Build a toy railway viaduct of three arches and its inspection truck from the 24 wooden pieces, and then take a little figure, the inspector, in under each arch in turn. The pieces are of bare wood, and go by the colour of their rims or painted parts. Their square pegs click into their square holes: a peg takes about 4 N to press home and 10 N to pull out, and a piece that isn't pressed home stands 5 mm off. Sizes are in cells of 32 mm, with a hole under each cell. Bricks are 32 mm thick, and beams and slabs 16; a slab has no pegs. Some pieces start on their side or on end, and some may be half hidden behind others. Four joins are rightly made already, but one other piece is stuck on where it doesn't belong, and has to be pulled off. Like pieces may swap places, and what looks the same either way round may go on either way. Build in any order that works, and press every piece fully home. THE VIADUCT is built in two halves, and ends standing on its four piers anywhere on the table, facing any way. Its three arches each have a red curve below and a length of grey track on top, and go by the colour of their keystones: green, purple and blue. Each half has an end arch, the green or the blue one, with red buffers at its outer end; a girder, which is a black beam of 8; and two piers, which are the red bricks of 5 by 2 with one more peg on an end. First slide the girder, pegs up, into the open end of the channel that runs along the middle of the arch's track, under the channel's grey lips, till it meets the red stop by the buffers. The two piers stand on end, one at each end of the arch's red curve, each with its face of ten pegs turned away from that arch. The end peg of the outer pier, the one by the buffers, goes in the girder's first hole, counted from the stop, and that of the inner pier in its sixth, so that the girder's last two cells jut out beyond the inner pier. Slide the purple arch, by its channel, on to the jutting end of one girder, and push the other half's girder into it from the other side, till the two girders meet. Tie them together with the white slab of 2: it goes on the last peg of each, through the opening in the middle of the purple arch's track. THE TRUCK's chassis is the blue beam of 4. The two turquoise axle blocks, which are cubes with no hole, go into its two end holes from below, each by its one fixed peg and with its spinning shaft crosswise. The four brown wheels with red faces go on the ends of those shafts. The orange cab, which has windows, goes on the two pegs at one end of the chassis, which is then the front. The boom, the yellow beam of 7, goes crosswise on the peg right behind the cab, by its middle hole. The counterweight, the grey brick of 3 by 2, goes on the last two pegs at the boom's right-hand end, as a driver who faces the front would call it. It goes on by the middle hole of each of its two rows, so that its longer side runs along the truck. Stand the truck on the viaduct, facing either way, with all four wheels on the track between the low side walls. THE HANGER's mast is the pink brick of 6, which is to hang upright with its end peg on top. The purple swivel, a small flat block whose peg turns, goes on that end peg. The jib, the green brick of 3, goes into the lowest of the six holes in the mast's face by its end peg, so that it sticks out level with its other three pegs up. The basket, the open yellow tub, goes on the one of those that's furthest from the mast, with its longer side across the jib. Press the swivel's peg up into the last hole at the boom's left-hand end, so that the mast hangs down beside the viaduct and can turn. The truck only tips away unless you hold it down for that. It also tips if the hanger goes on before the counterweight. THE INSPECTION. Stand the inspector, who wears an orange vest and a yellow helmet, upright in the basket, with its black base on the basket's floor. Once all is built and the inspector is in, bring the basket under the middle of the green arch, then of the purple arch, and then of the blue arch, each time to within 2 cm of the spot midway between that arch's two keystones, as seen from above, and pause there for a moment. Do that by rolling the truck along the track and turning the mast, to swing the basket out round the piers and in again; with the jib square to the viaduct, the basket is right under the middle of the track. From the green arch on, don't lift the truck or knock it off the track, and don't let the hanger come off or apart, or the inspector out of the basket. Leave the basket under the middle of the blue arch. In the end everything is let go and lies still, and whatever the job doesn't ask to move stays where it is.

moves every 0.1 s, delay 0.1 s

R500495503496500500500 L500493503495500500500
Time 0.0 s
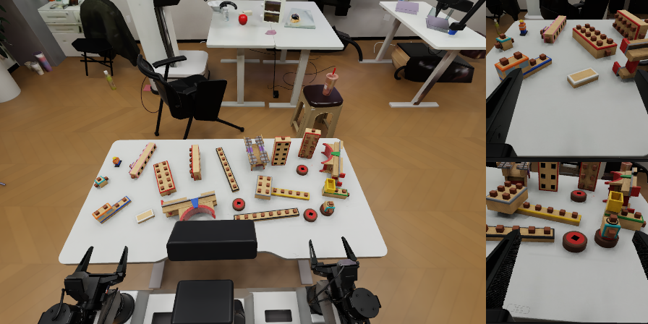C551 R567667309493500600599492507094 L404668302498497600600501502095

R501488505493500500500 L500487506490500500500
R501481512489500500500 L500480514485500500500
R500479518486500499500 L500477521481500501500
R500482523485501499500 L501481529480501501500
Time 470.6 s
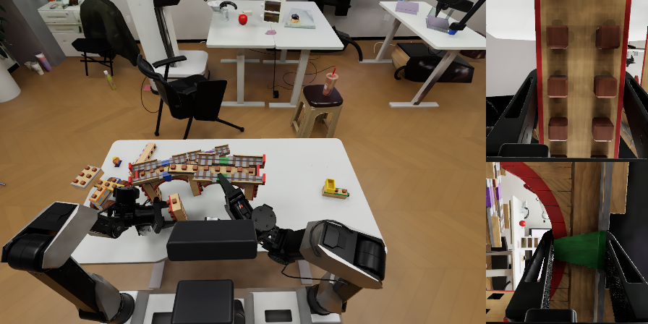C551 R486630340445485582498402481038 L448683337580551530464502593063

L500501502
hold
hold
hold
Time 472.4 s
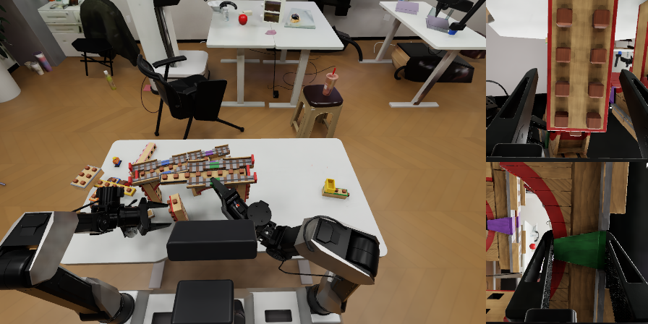C551 R479636340432491573500401488038 L439677333580553529464503593059

R487520504495491498490 L500463504497500512460
R492512504497495499490 L504472503500501508470
R493511503497496500490 L505472503499501508487
R490511502496493500490 L505470500496501511500
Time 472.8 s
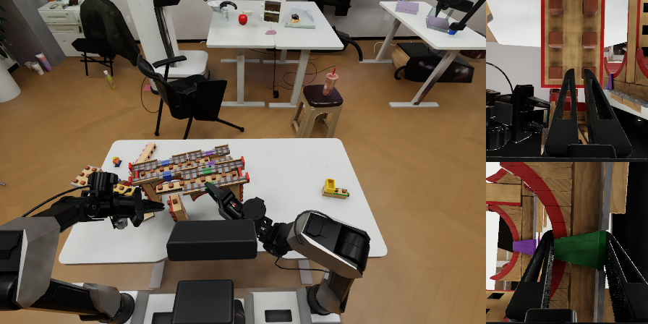C551 R475643340424497565498400494038 L438665334572564528463501593005

R491510502497494500490 L506471503499502508500
R491512504497495500490 L506472502499502508500
R490513503497494500490 L505473501496501511500
R492511502498495500490 L506474503498501508500
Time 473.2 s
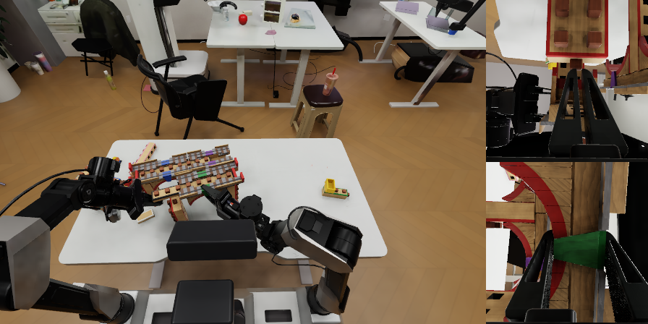C551 R471646341419499558500400498038 L438656333561576523463502593003

R492517499498497497490 L510474503500502504500
R489524496497496495490 L510477501500503504500
R489528494496496494490 L511477502501503502500
R488532492496495492490 L512478503502503500500
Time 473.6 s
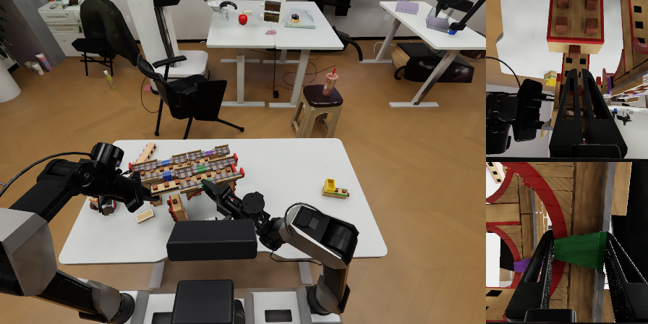C551 R471643343419492558507400496039 L438650334551584518462503592003

R487534491496495490490 L512481503503504498500
R487536490495495490490 L513482503504504497500
R486538489495494490490 L512483503504503498500
R486539489496494489490 L512482503504503498500
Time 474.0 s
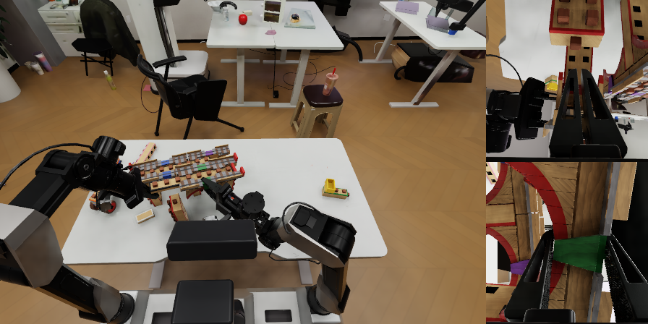C551 R471642344420489558510401496039 L438646333546587516462504592003

R486541488495494488490 L513482504504503498500
R486542487495494488490 L512483505504503498500
R486542487495494488490 L512485505505503497500
R486543487495494487490 L512487505505503495500
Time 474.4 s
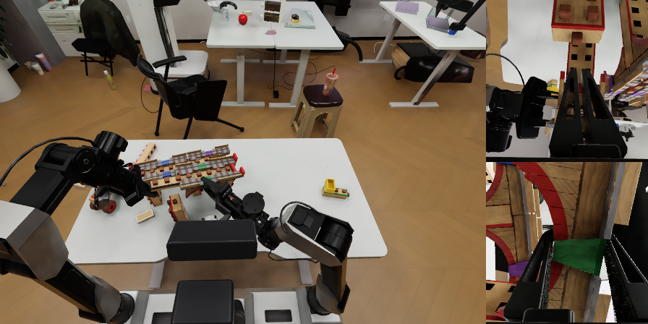C551 R471642344420487559512401494040 L439644333543589514462504592003

R486543486494494486490 L512489504505503495500
R486543486494494486490 L512489504505503495500
R486543486494493487490 L511489504505503494500
R486542486495493487490 L511489504505503494500
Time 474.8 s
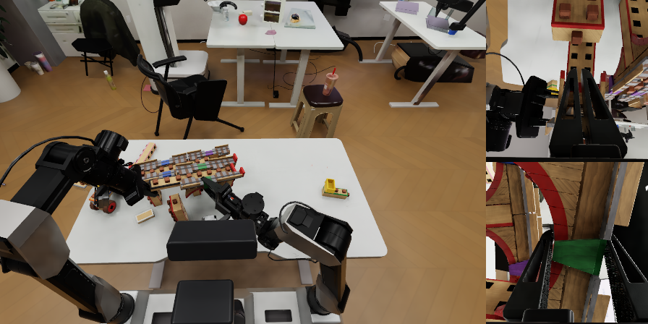C551 R471642344420488559512401495040 L439644333543589514462504592003

R486542486495493487490 L511489504505503495500
R486542486495493487490 L511489504505503495500
R486542486495493487490 L511489504505503495500
R486542486494493486490 L511490505505503495500
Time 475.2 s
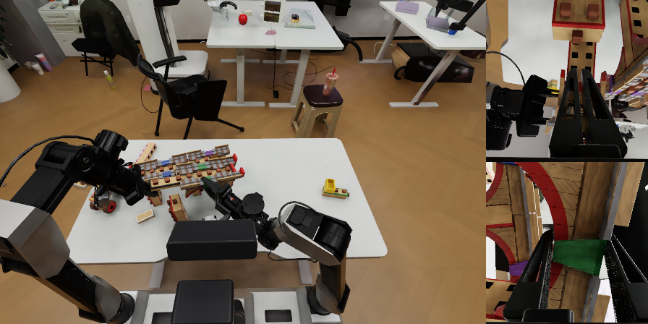C551 R471642344420487559512401495040 L439644333543589513462505592003

R486541486494493486490 L511490505506503495500
R486541486495493486490 L511489505506503495500
R486541486495493487490 L511489505506503494500
R486540486495493487490 L511488505506503494500
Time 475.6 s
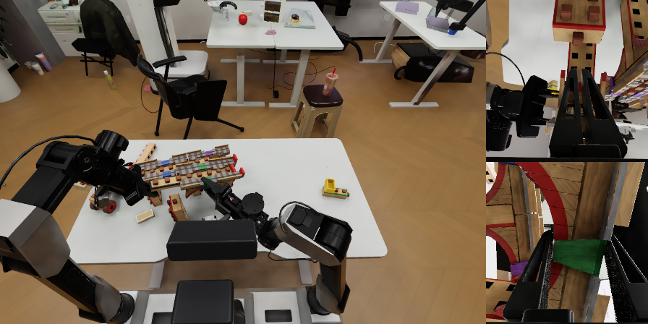C551 R471642344420488559511401495041 L439644333543589513462505592003

R486540486495493487490 L511488505506503494500
R486540486495494487490 L511488505506503495500
R486540486495494487490 L511488505506503495500
R500500500500500500490 L500500500500500500500
hold
R499506499
R498506499
R498506499 L498499499
R498506499 L495499498
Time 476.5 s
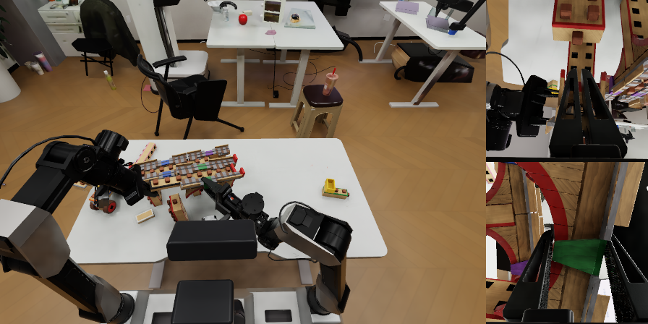C551 R471642344420488559511401495041 L439644333543589513462505592003

R498506499 L491500496
R499504499 L488501496
L486500495
R501498500 L484499495501499499500
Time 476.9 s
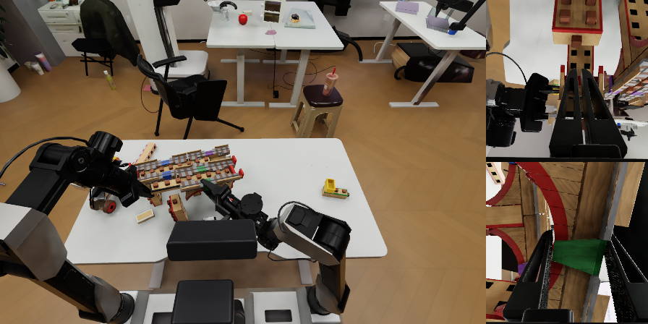C551 R470645344419491559509400497041 L436644332544589514463504593003

R501497500 L483498494503499498500
R500497500 L484497495504498497500
R500498500 L487497496504498498500
R500498500 L490498498504499498500
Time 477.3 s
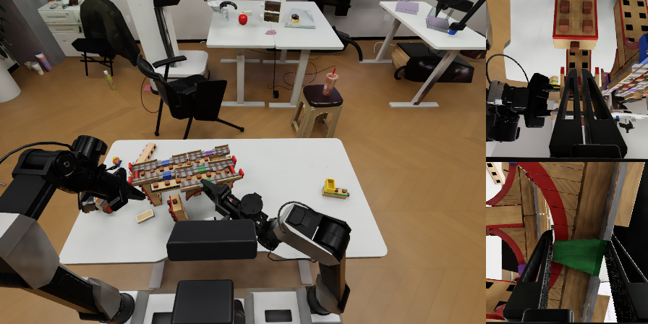C551 R470645344419491558509400496041 L430643330547587518463500593003

L492498498503499498500
L491499498503499499500
L491498498503499499500
L492498498502499499500
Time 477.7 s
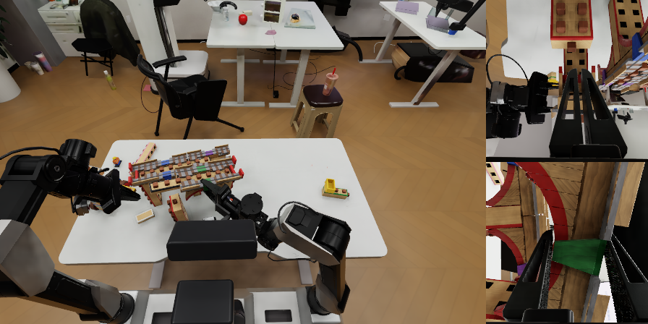C551 R470644344419490558509400496041 L427642329548585522463497593003

L494499499502499499500
L496500499
L498500499
hold
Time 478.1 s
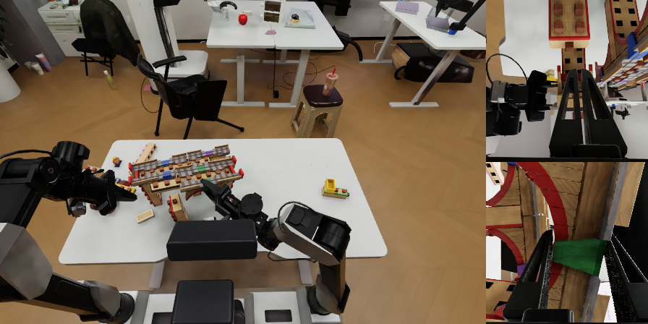C551 R470644344419490558509400496041 L425641329549584524462496592003

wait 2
R499501498501501498490
R498502496502502495490
R496504493502502492490
R495506491502502490490
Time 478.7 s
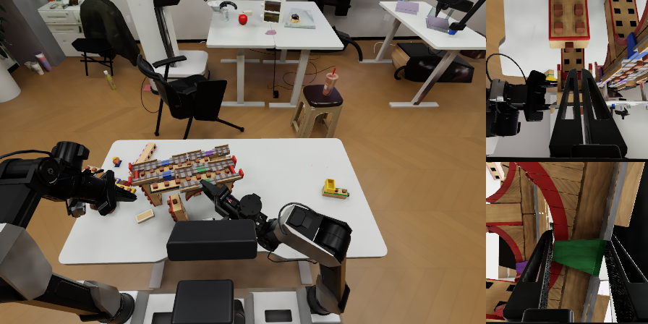C551 R470645343420492560505400494041 L425641329549584524462496592003

R495506491503503490490
R495507491503503490490
R495509492502501492490
R495511494501500494490
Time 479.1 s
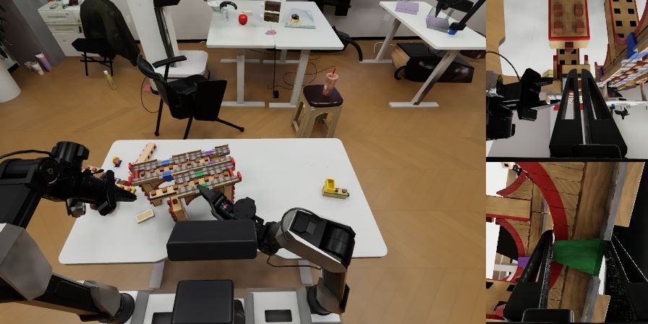C551 R469647340422500563491401489041 L425641329549584524462496592003

R497510497500501496490
R497512499
R497512499
R497513499
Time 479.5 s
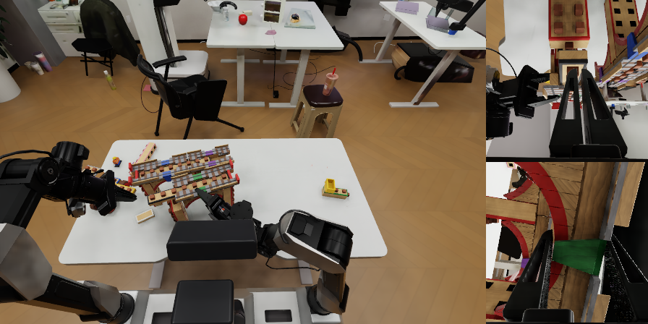C551 R467649339423501564488401488041 L425641329549584524462496592003

R498512499
R498512499
R498512499
R499511499
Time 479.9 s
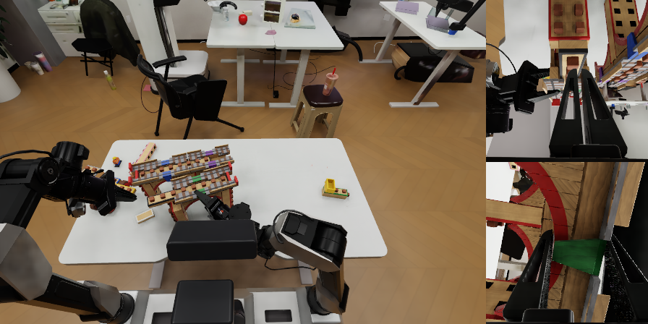C551 R466652339423501564489401488041 L425641329549584524462496592003

R499509499
R500507499
R500505499
R500505500
